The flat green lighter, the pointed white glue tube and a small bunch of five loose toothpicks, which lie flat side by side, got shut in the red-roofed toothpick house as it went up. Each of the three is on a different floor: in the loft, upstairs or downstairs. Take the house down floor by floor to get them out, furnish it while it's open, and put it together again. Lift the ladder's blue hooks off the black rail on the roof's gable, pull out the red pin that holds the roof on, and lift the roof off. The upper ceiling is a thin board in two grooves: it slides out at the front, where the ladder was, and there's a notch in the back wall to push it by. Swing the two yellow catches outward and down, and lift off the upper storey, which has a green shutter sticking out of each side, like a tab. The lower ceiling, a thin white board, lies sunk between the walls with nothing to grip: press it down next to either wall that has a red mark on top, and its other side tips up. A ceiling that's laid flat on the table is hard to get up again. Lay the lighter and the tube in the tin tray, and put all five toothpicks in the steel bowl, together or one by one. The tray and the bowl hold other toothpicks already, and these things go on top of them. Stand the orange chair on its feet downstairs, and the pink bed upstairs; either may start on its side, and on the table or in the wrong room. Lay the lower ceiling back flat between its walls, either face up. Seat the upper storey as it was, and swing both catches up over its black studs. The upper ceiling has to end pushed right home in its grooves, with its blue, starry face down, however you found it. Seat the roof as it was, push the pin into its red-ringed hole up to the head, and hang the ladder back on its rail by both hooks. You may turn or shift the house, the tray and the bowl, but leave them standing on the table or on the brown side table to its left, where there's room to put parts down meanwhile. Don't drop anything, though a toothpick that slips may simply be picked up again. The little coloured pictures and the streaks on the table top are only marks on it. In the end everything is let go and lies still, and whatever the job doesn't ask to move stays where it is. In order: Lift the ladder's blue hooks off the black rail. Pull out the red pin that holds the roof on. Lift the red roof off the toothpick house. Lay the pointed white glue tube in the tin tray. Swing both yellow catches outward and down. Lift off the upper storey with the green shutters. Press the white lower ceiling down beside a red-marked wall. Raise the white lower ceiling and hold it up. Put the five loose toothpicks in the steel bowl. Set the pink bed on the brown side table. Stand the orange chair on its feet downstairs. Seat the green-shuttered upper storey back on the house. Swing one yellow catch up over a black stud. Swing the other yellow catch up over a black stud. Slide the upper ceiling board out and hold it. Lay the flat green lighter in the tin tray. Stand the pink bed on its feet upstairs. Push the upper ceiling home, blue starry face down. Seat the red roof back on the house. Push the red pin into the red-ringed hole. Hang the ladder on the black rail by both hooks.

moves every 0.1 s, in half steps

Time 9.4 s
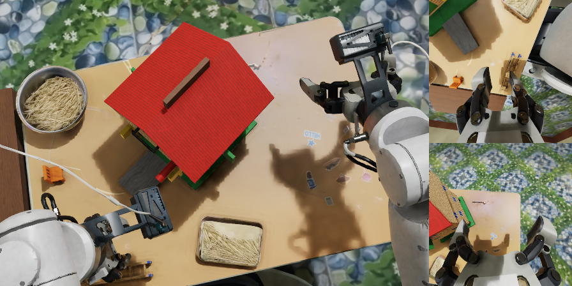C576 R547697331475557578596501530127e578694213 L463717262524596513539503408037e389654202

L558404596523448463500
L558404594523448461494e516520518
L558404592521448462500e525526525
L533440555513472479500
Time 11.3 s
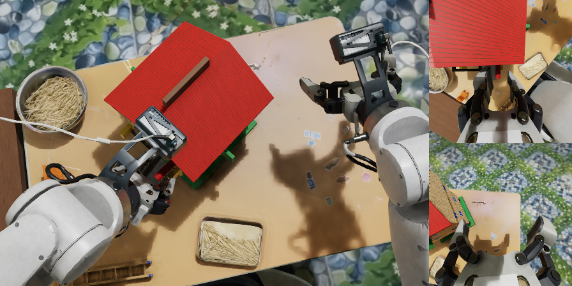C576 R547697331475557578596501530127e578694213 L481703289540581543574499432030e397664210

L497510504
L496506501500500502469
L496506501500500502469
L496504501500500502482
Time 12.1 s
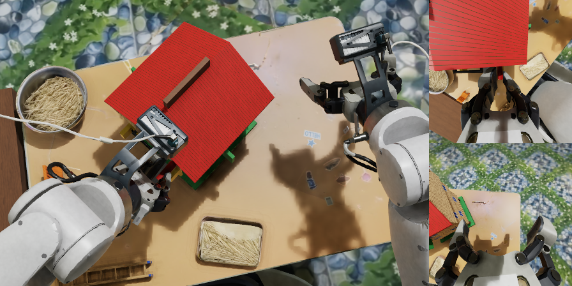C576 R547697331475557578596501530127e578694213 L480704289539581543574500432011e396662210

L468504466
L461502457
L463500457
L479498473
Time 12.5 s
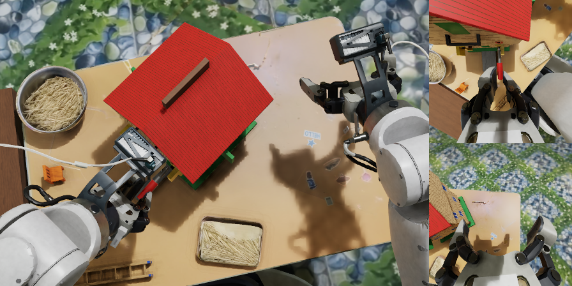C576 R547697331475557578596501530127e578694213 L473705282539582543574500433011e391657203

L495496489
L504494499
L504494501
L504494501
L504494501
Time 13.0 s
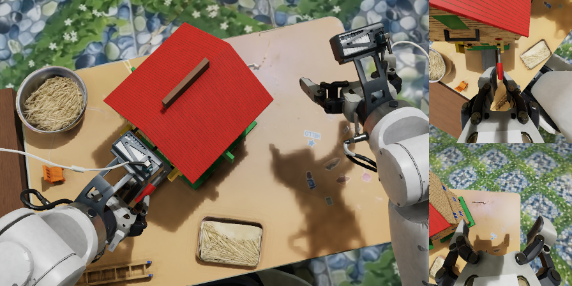C576 R547697331475557578596501530127e578694214 L473704281539582543574500432011e389655201

L502496500
hold
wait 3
R459482491491490493500 L458532480493496505490
R418464481480480485500 L416564461489492511490
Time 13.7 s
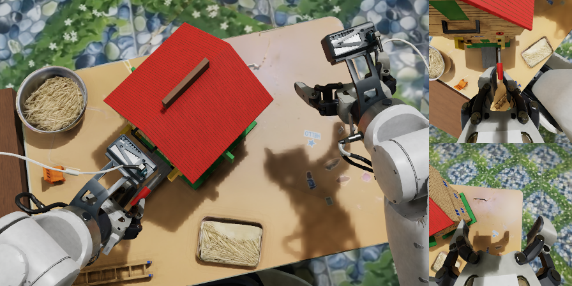C576 R545698329475561575595500531127e577694215 L471705280539582542574500433011e388654200

R409448486483478488500 L394584450484490512490
R424454492489482490500 L394584448484490512490
R442468494491486493495e588462600 L398582450486490512490
R454476494493488493495e643434612 L407580453486490512490
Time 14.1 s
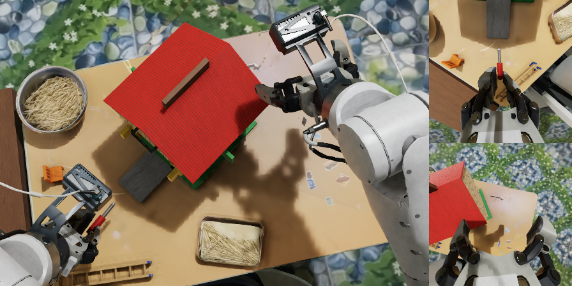C576 R527689326469571563590500544124e583689237 L448723269528589536579500438011e382642191

R476484497496490487500 L441572470491494509490
R470484496495490489500 L474564486496498503490
R466484496493490491500e555422586 L495546493
R468482498493490491500 L497530496
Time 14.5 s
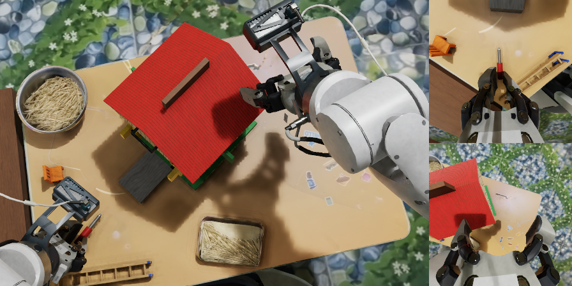C576 R520686324469576557586497550122e599675255 L443734267525591534580500440011e383642189

R468480498495490491500 L500518498
R464482495493490491500e511424570 L500512498
R464482495493490491500e505420569 L500508498500500500516
R466478500493490491500 L500504498500500500516
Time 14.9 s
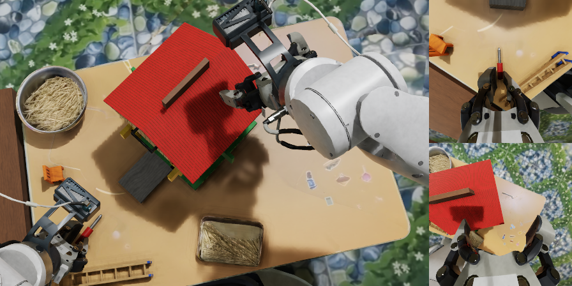C576 R514683322469581550583497556122e601662267 L443735267526590534580500440012e383643189

R462476497491490491495 L500504498498500500513
R454476494491490491495e474424559
R452474494491488489495
R450472495491486489500
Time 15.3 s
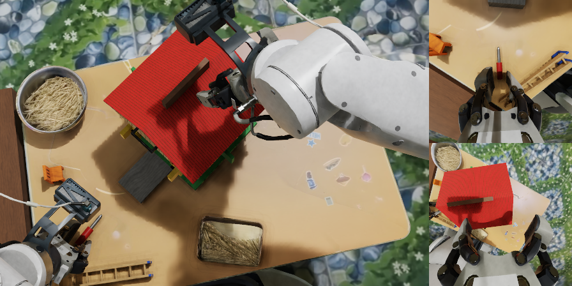C576 R503678320471587540577497564117e594647279 L443736267526591534580500440025e383644189

R444470493489486490500
R442470492487486490500
R441470492487486488500e437416536
R439468492488486486500e432414529
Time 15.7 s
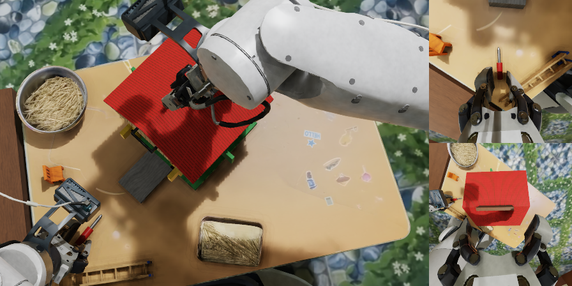C576 R491672316473593527569499572116e584634286 L443736267526591533580500440025e383644189

R466478502495492491500
R491490507
hold
hold
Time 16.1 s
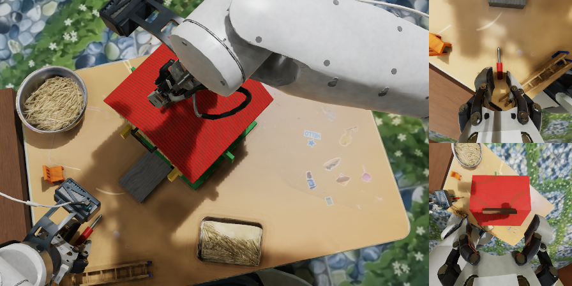C576 R488670317475593525567498574116e579629288 L443736267526591533580500440025e383644189

hold
R500524502500502502500
R499548504
R502560500
R500554498e510500497
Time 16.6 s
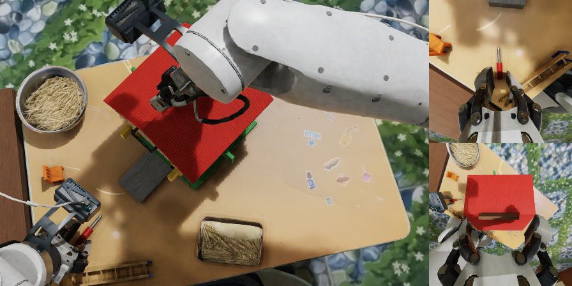C576 R488677318474593526568499573116e579632288 L443736267526591533580500440025e383644189

R500538498e510484499
R506522501
R502512500
R500508500
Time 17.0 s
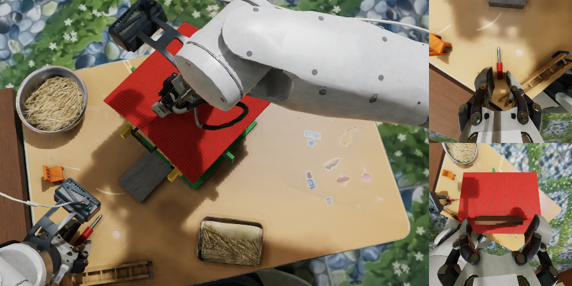C576 R488683317474593525568499573116e581630288 L443736267526591533580500440025e383644189

R500506500502502500460e504482501
R500502500502502500460e504482501
R504500501502500500467
R502500498500500500473
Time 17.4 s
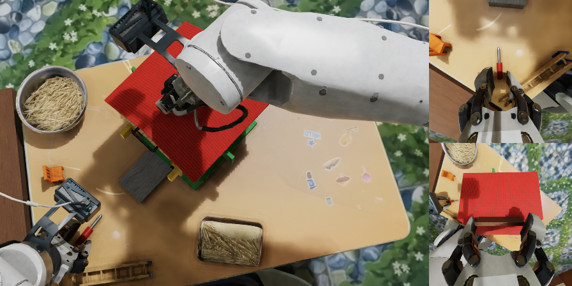C576 R488683317474593526569499573098e581628288 L443736267526591533580500440025e383644189

R500500500500500500474
R500500500500500500474
R500478500
R500456500
R498424502
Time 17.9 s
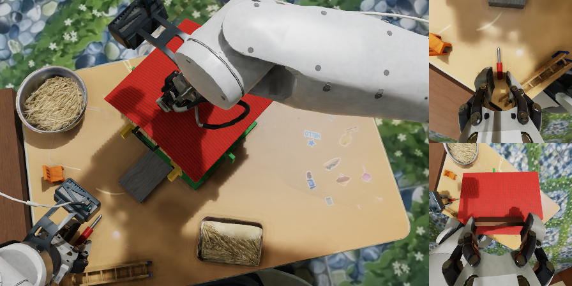C576 R489680317475593526569499573098e581627288 L443736267526591533580500440025e383644189

R496408503e498430500
R495436505e500446500
R501476510
hold
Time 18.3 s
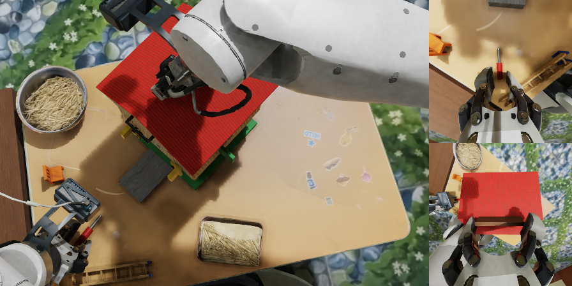C576 R488669317474593526569499573098e582618288 L443736267526591533580500440025e383643189

hold
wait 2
R555502523500508500490 L502468502
R611506547500516500490 L501434506
R639510561500520500490 L504408531504508501500
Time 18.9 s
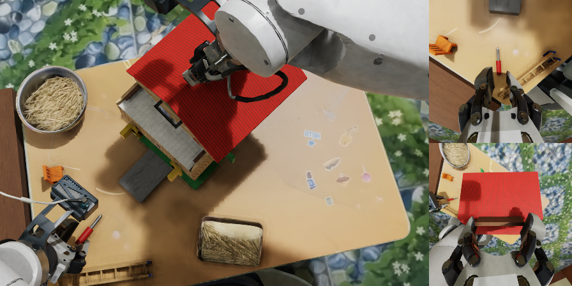C576 R502670324476593528573499568098e591619285 L443728267526591532579498439025e382640190

R636510556500518500490 L508402545504516501500
R634510556500520500490e584496457 L512396560506520501500
R636512556498520500490e574494455 L511394566506520501500
R636510556498520498490 L513394570506520501500
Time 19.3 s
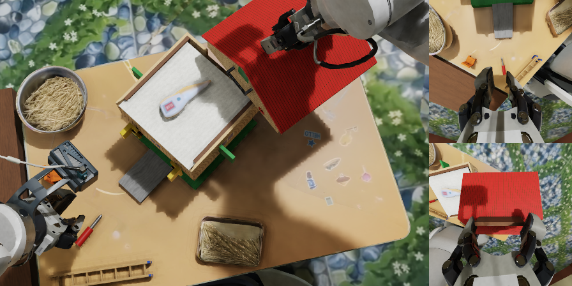C576 R529672335480593530582499558098e607620277 L446709276531591528570498429025e380638197

R636510558500522500490 L513396568506520499500
R605532546500522500490 L511400568506518499500
R578552537500524500490 L509404566506516501500
R527590512498524500490 L506442543506508501500
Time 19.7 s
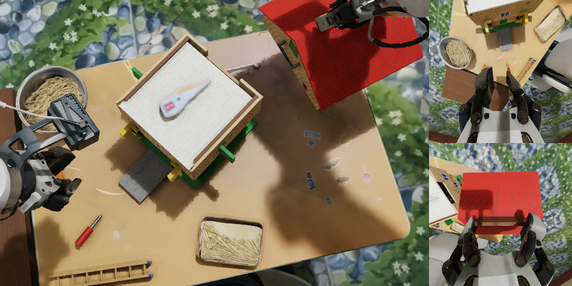C576 R548679344485593534590499544098e614623272 L448691287534591525560499420025e382641207

R492614501498528500490 L501478520
R466632485496526497490 Le492480503
R456634482496524497490 Le489474505
R472612486496512499490 L496500501
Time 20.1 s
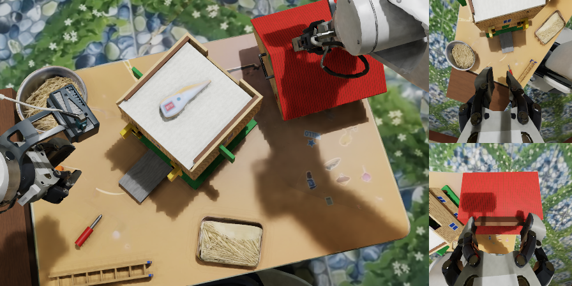C576 R542703344492593535596498527098e609632275 L449690288534590526560500420025e381639208

R487588488
R499556496
R499536496e494526497
R498520498e496520497 Le492478503
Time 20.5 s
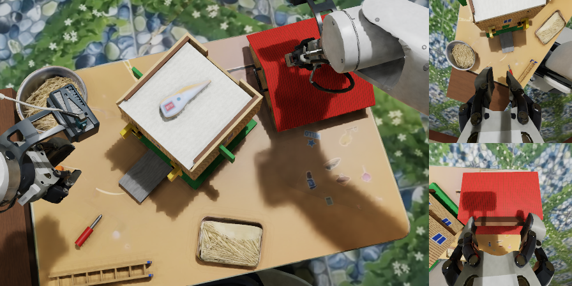C576 R541714343492593535596498527098e607637275 L449690288534590526560500420025e381639209

R496512497 Le492478503
R498504500500500500515
R498500502500500500515
R498498502500500500513
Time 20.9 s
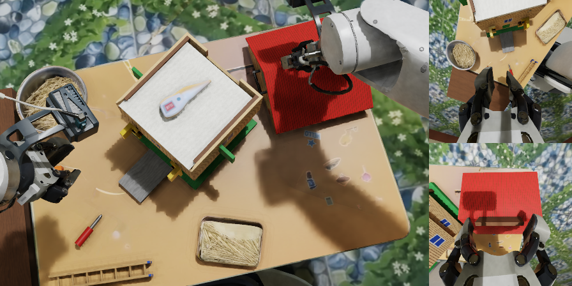C576 R541715343492594534596499526111e607638275 L448690289534590526560500420025e380637209

R498498500
hold
hold
hold
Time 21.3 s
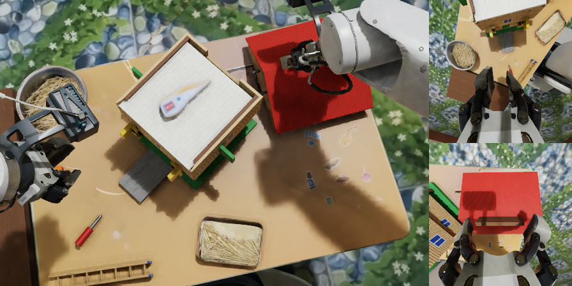C576 R541715343492594534596499526112e607638275 L449690289534590526560500420025e381637210

hold
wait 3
R501460496 L529498522500502498505
R501420492 L557496544503504496505
R497390463507468505500 L581492559503508492508
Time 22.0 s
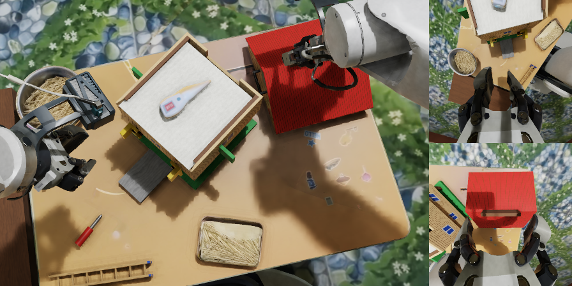C576 R541705340490594534595499531112e610634273 L456689294536590526559500419030e384642217

R493382429511436508500 L587492562503508494506
R496384407511426506500 L592490567505508495509e548518593
R494382404513426506500e566480430 L596490569505508495507e550504591
R497430445509458505500e536494458 L592492571505508495510
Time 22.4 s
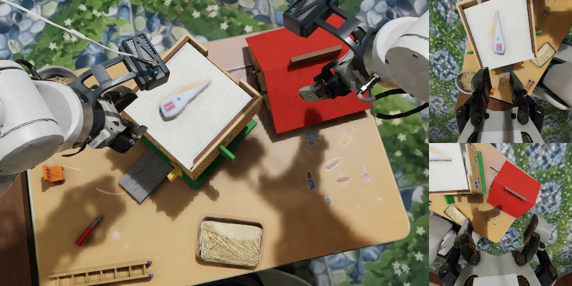C576 R540683323470590531570499572112e623628262 L474688308541587527555500416040e394647234

R500476488504490503500 L596492569503508494507
L557496542503506496500
L521498513e510492517
Le496490503
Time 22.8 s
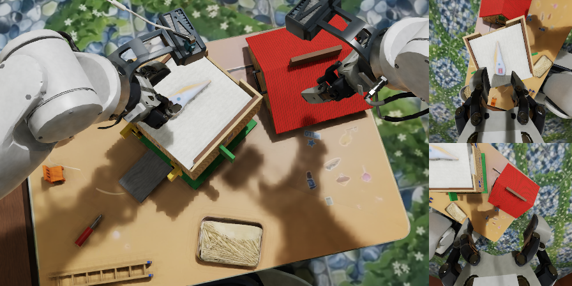C576 R540681322469590531568498573112e624628261 L483687315544586527552500415045e402648243

hold
hold
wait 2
L500506500
L500512500
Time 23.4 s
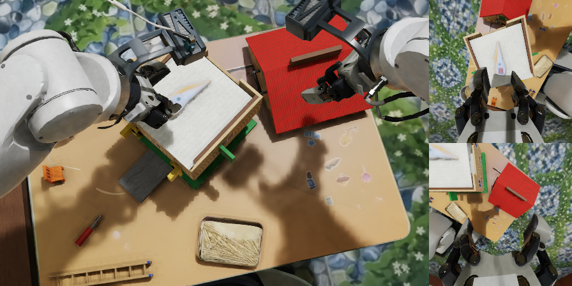C576 R540682322469590530568499573112e624628261 L483687315544586527552500415045e401647243

L498516500
L498518498e494486503
L498518498e492484503
L496514501
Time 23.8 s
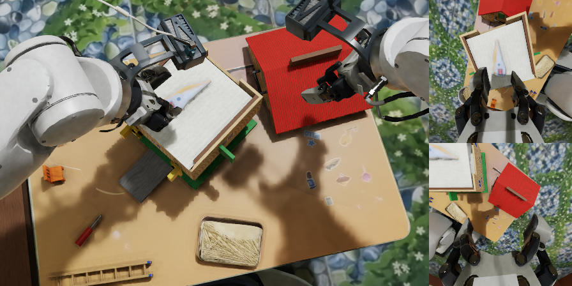C576 R540682322469590530568499573112e624628261 L483690315544586527552500415045e400646242

L498514502498500500500
L498514502
L500514498
L500516498
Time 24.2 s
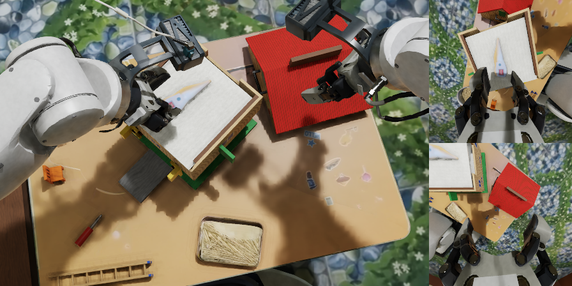C576 R540682322469590530568499573112e624628261 L483692315544586526552499415045e400646242

L500518498e498494502
L500518498e498494502
L498518500
L498516502
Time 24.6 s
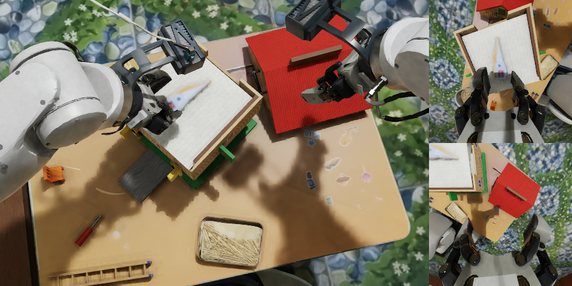C576 R540682322469590530568499573112e624628261 L483695315544586526552499415045e400646242

L500516500
L500514498
L503512496
L502512498
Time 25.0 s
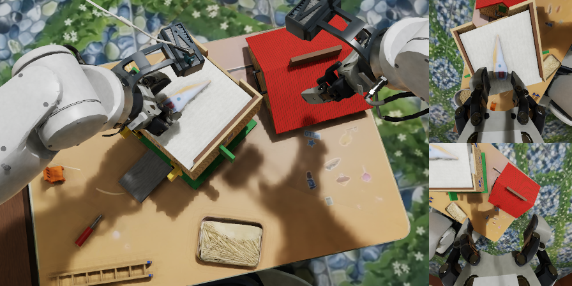C576 R540682322469590530568499573112e624628261 L483697315544586526552499415045e400646242

L502512498
L502510498
L502510498
L502508498
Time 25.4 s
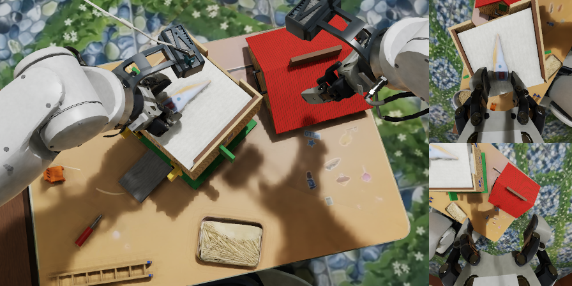C576 R540682322469590530568499573112e624628261 L483699315544586527552499415045e400647242

L502506498
L503504496
L500500500
hold
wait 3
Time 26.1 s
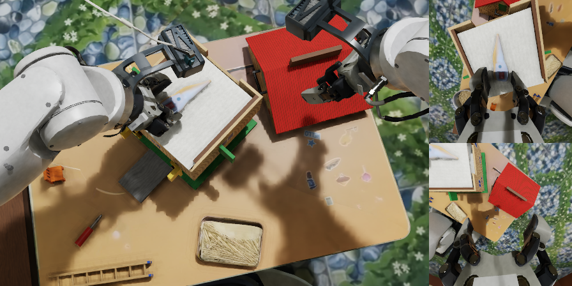C576 R540682322469590530568499573112e624628261 L483699315544586526552499415045e400647242

L500500500500500500468
L500500500500500500468
L500500500500500500478
L500500500500500500484
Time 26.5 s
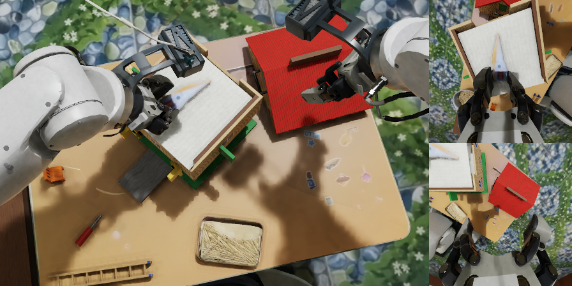C576 R540682322469590530568499573112e624628261 L483699315544586526552499415030e400647242

L500500500500500500484
L500500500500500500484
L502490498
L503482496
L502462498
L500450502
